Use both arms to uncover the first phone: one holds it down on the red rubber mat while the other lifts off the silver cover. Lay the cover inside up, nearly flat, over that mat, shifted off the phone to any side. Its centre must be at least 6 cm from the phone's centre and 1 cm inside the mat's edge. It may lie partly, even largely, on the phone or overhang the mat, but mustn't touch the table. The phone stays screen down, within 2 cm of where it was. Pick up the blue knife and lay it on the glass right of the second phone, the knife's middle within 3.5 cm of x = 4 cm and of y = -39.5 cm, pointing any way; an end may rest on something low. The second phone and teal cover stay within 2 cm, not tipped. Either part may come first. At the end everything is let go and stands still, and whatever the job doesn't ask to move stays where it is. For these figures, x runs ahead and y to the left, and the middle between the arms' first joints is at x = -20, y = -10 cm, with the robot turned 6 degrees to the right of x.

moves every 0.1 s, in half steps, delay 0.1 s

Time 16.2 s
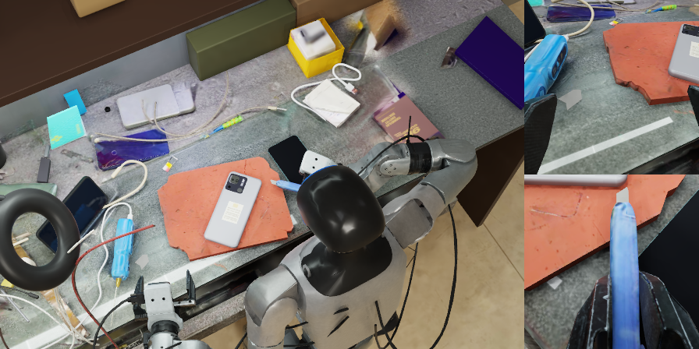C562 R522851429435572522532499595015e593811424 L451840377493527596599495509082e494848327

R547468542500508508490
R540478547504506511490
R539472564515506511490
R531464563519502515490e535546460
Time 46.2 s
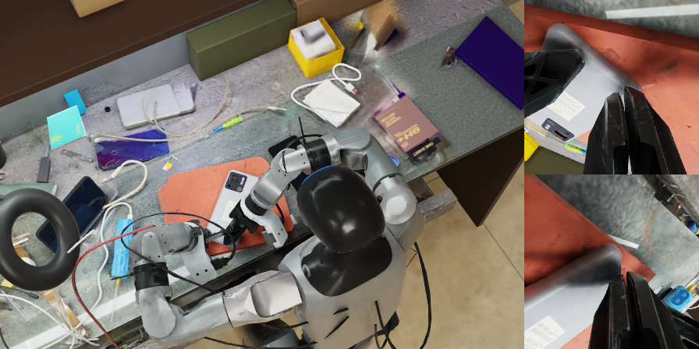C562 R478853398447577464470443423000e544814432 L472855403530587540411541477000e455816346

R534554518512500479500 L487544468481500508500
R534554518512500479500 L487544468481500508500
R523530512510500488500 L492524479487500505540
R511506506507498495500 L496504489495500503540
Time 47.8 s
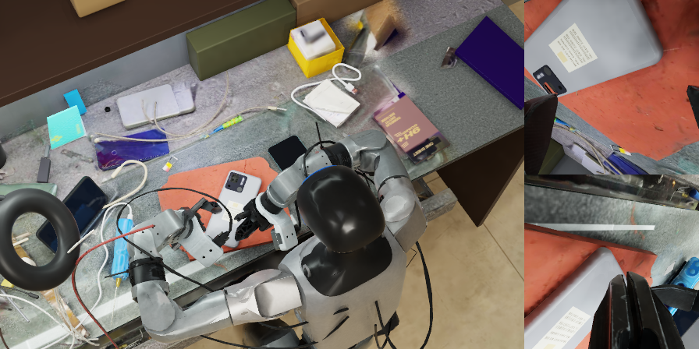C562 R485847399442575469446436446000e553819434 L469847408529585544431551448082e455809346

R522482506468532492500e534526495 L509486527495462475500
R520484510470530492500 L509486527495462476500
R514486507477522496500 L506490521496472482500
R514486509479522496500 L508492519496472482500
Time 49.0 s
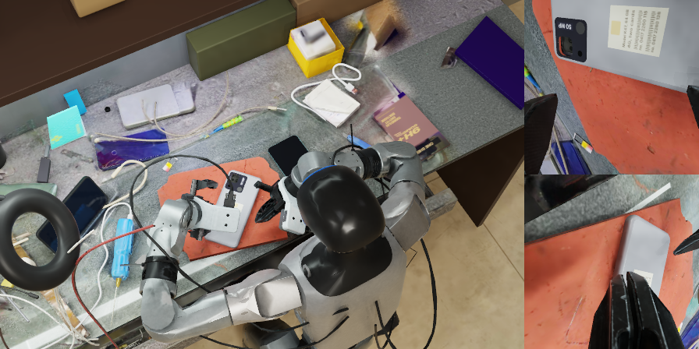C562 R495846409437572472424435504000e568826431 L473846417529581550485556418082e455809346

R514490509477520496500 L510492520498474482500
R517492513476524494500 L511492522496470482500
R512492510479520496500 L508492519499476484500
R512492510479522496500 L508492519498474482500
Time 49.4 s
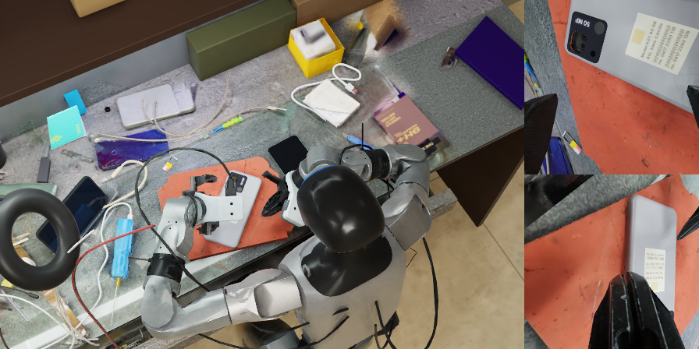C562 R499846412436572473423440523000e572827430 L475845419529580552504554416082e454811348

R513494516475526495500 L508494521496470480500
R511494512479520496500 L510492518497476484500
R509494513477520496500 L507494517497474484500
R511494516475524495500 L510494518498470480500
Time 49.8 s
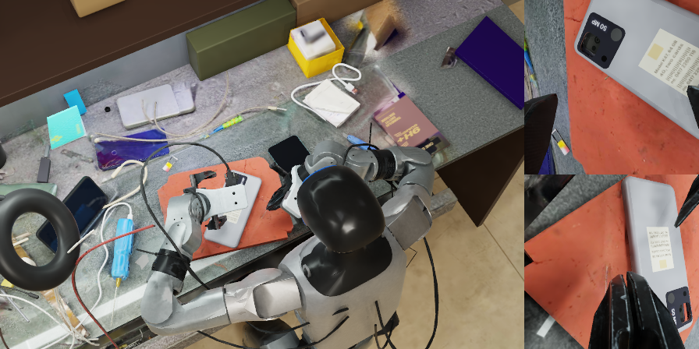C562 R501846416435571474426446540000e574828429 L476845422529579554521550416082e454812350

R509496513479520496500 L509494516499478484500
R507496515479522496500 L507494515499476484500
R508496519475526495500 L508492519498470482500
R507496513479520496500 L507492515499478486500
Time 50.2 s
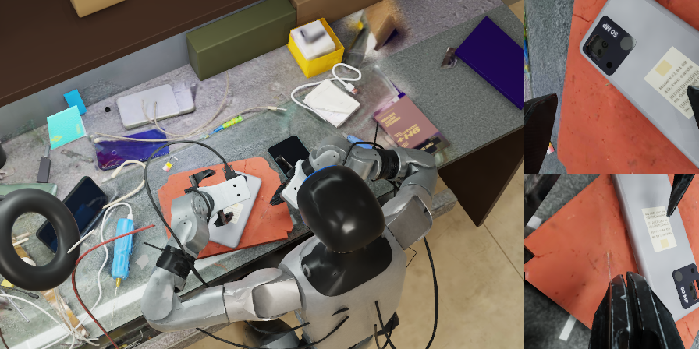C562 R503846419434570475431454556000e576828428 L478846424529578556539544419082e454814352

R505498517479522496500 L505490515499476484500
R506500521475526495500 L506490519498470480500e504528528
R503500516479520496500 L505490517501476485500e503524524
R502498518477522498500 L503490516501474485500
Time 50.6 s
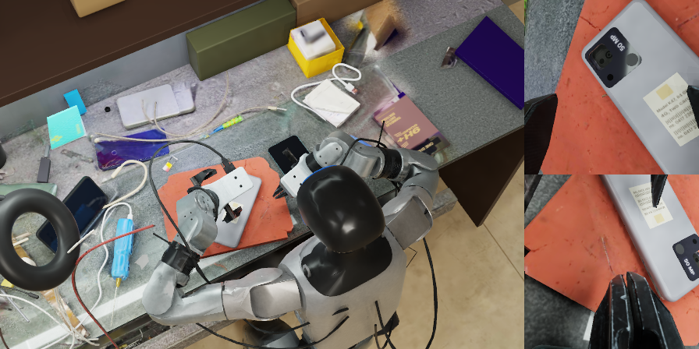C562 R505847423433570476438464570000e577829427 L480847425529577557555536424082e454818356

R502498522475526497500 L503492516499470484500
R501498516479520498500 L505492513499476486500
R500498518477522496500 L503492514499476486500
R500500522473526495500 L505492515500470482500
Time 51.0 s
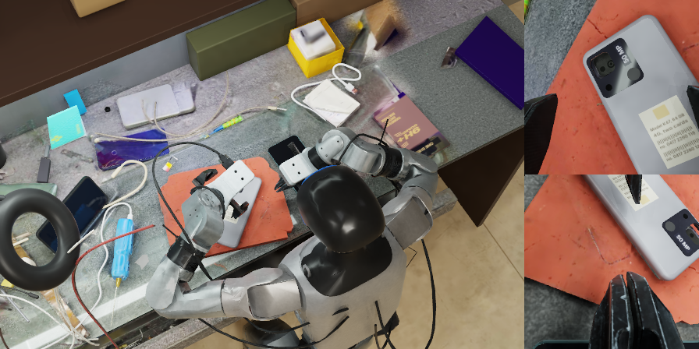C562 R506847426431569477448474581000e577830427 L482847427527576559569528433082e455822361

R499500516479520496500 L507492513501478484500
R500498518479520498500 L502492512499474484500
R500498520477524496500 L501494514499472484500
R499496516479520498500 L504496511499478486500
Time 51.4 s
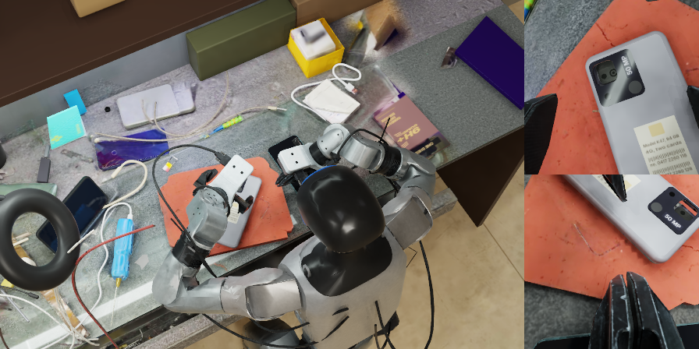C562 R507848430430568478459487590000e576831427 L484847429527574562580519443082e458826365

R499498516479520498500 L498496511500476488500
R498498519479520498500 L502500512497474484500
R497498517479520498500 L516500507496480478500
R497498517479520498500 L518502509498480478500
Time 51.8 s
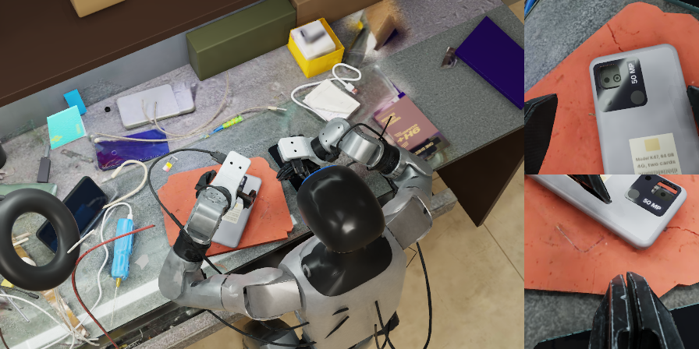C562 R508849434429568480471499596000e574832427 L484848430523573564589511456082e460829369

R495498515479520498500 L516502511500480480500
R493498514479520498500 L516504509498480480500
R495498507487512498500 L509500506500488488500e497496495
R493500504487512498500 L507496505500496492500e487484488
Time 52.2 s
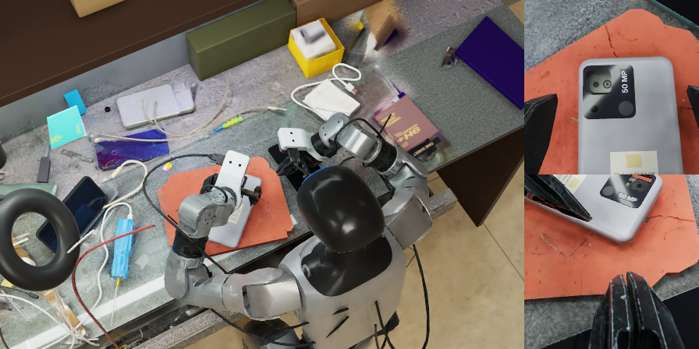C562 R507850437428567481484510598000e572832427 L486850431522572566594501467082e462832370

R490500502485512499500 L505496505
R489502504484514499500 L512492508
R491502504485514497500 L505490507
R492500500489508498500 L501492506e486476491
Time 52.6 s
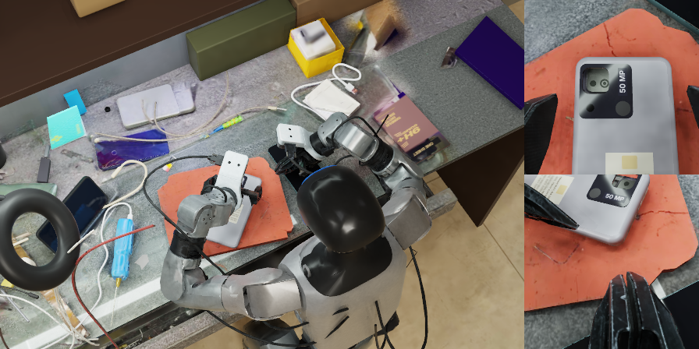C562 R507851438428567482493518598000e570833427 L486850431523572565595498468082e460830368

R489498496492506500500 L501492506e483472487
R489500494494504501500 L505492505
R486500493492504502500 L515492505504502497500
R487500495494506499500 L507492505
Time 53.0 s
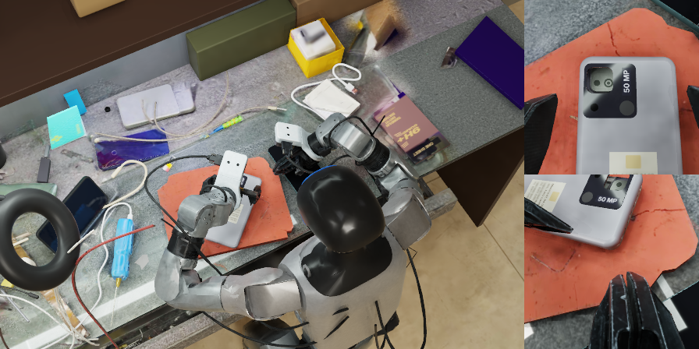C562 R506852438428567483498523597000e568834427 L486850431522572565595499469082e458827367

R487502495494506499500 L505490505
R487502495494506499500 L503490505e493484495
R489502496494506499500 L503490505e491482494
R489502498494506499500 L505492505
